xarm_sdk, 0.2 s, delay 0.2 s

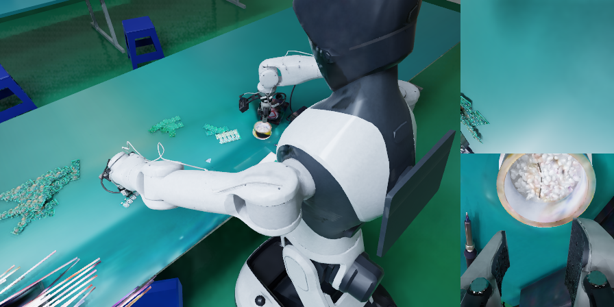R 476 -257 106, 0 0 -100, 77 -64 0, 40. L 631 447 39, 53 17 -83, -79 -26 -56, 119. Camera -174 501 999, 50 -42 -76, -65 -76 0
right.set_servo_cartesian([475.6, -256.8, 106.2, -179.9, 0.2, 50.1])
right.set_gripper_position(284)
left.set_servo_cartesian([630.6, 447.0, 39.4, -146.2, -0.2, -71.6])
left.set_gripper_position(842)

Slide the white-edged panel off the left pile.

right.set_servo_cartesian([475.6, -257.0, 106.2, -179.9, 0.4, 50.2])
right.set_gripper_position(286)
left.set_servo_cartesian([615.1, 441.5, 33.0, -151.3, -0.3, -72.0])
left.set_gripper_position(849)
